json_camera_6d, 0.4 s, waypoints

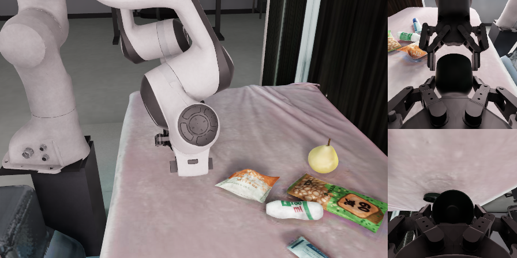R -25 29 906, -10 11 99, -99 7 -11, 85. L -30 13 936, 10 90 -43, -99 6 -11, 70. Camera 538, 0 -87 -49
{"right": {"position": [-0.025, 0.029, 0.906], "rotation": [0.081, 0.991, -0.102, -0.992, 0.070, -0.109], "gripper": 0.085}, "left": {"position": [-0.030, 0.013, 0.936], "rotation": [0.072, -0.438, -0.896, -0.992, 0.062, -0.110], "gripper": 0.070}}

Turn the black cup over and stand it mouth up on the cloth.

{"right": {"position": [-0.025, 0.029, 0.907], "rotation": [0.082, 0.992, -0.096, -0.992, 0.071, -0.109], "gripper": 0.041}, "left": {"position": [-0.031, 0.013, 0.937], "rotation": [0.071, -0.436, -0.897, -0.992, 0.062, -0.109], "gripper": 0.030}}
